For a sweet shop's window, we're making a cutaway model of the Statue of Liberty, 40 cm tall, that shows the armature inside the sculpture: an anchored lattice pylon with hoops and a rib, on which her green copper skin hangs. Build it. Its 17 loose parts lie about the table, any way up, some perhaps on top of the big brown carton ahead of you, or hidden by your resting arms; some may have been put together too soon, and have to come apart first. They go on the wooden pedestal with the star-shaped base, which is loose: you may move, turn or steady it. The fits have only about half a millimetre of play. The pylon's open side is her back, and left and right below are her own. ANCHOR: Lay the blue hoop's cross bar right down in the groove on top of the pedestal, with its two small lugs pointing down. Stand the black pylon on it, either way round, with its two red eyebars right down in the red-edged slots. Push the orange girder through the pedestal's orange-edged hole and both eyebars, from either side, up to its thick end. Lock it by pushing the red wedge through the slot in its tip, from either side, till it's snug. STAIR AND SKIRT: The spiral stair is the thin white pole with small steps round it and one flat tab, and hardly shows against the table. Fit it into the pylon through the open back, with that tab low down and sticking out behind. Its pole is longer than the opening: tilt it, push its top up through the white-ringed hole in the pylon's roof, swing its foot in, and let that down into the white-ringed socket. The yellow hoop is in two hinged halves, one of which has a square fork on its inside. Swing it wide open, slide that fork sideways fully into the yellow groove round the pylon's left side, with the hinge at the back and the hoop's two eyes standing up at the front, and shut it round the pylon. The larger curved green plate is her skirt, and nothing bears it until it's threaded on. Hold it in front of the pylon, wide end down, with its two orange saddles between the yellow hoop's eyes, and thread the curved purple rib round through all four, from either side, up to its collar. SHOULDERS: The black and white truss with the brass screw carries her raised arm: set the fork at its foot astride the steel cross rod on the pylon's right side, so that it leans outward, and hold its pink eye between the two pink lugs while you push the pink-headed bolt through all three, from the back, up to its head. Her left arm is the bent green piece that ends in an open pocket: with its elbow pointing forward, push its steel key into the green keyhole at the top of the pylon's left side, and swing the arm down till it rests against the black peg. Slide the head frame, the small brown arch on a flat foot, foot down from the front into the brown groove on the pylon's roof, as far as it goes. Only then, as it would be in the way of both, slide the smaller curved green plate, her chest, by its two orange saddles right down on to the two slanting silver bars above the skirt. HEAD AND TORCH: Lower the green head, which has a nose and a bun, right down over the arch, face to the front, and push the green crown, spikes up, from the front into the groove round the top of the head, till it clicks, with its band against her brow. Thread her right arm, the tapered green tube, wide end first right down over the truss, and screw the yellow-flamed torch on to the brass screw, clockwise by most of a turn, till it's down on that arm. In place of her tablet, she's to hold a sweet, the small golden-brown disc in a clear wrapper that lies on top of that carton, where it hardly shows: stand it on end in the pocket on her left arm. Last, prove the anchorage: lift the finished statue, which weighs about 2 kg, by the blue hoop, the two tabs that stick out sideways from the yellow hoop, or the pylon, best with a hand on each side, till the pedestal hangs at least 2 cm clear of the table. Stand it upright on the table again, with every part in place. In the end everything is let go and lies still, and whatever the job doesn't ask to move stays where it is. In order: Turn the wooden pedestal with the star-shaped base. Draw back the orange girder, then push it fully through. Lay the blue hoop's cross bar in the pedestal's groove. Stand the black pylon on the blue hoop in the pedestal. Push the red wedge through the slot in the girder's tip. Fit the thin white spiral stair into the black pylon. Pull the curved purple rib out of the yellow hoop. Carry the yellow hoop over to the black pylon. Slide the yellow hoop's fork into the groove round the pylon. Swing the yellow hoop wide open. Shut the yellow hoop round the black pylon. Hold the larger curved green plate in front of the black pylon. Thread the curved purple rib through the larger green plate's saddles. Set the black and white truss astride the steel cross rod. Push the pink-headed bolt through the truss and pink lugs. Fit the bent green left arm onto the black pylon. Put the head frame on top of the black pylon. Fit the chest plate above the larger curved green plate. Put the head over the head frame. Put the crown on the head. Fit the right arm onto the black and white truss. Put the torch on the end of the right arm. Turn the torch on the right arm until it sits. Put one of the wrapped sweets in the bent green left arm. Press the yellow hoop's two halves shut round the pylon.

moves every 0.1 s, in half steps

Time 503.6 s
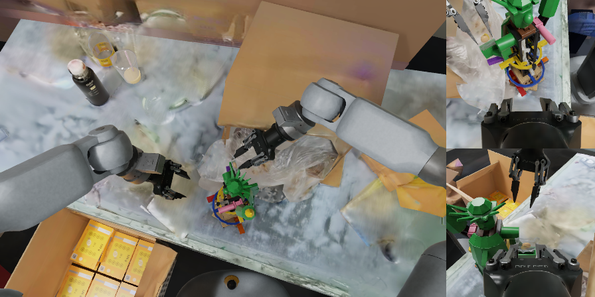C570 R509733320434570473466503594031e621656281 L477741306548588496482506402050e387629253

R502512498
R500508498
R500508498
R500510498
R500514498
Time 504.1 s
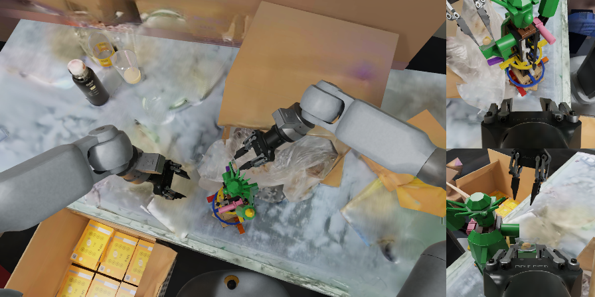C570 R509735320434570473466503594031e621657281 L477741306548588496482506402050e387629253

R500510498
R500500500
hold
R500500500
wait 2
R500502498
R498504498498498500490
R498506498
R498508498
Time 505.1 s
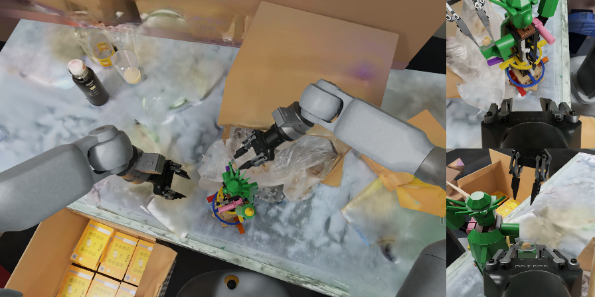C570 R509735321434570472465504593031e620657282 L477741306548588496482506402050e387629253

R500500500
hold
hold
hold
R500496498
R498494498
R498494498
R498496498
R498496498
R498496498
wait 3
R500502500
R500506500
R500510500
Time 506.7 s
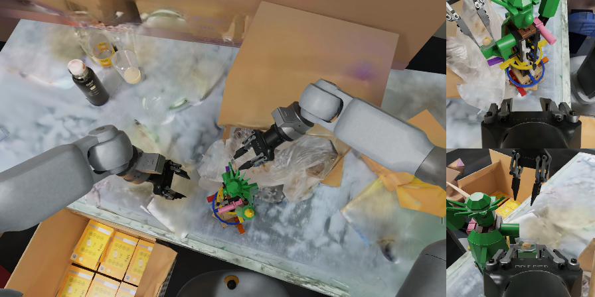C570 R509735320434570472465504593031e620657282 L477741306548588496482506402050e387629253

R500512500
R500500500
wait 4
R500500500
R500496498502500500490
R500496500
R500498500
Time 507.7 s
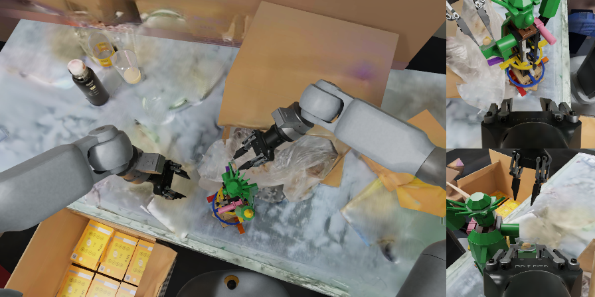C570 R509735320434570473465503594031e620657282 L477741306548588496482506402050e387629253

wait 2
R502504500
R502508500
R500510500
R502512500
R502512500
R500500500
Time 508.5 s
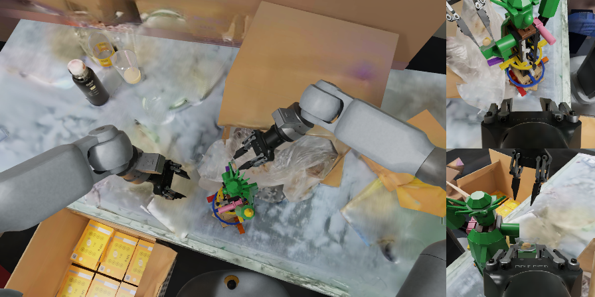C570 R509735320434570473465503593031e620657282 L477741306548588496482506402050e387629253

hold
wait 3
R498500498
R494496496
R494498496
R496498498
